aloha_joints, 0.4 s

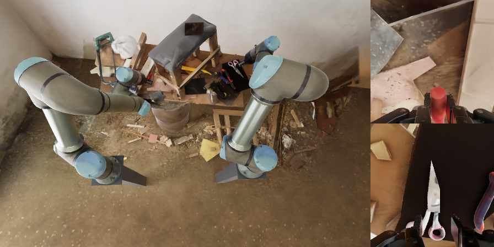R joints 68 -66 110 -146 -70 -50, 641 -415 73, 30 25 -92, -53 85 6, 40. L joints 54 -67 128 -181 -85 -9, 557 193 46, 45 -21 -87, 42 91 0, 21. Camera -152 -13 1092, 36 -2 -93, -4 -100 1
[0.945, -1.172, 2.233, -3.155, -1.484, -0.157, 0.24, 1.193, -1.158, 1.919, -2.540, -1.227, -0.878, 0.46]

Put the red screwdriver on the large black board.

[0.946, -1.174, 2.233, -3.157, -1.485, -0.155, 0.00, 1.214, -1.202, 1.940, -2.516, -1.227, -0.884, 0.45]
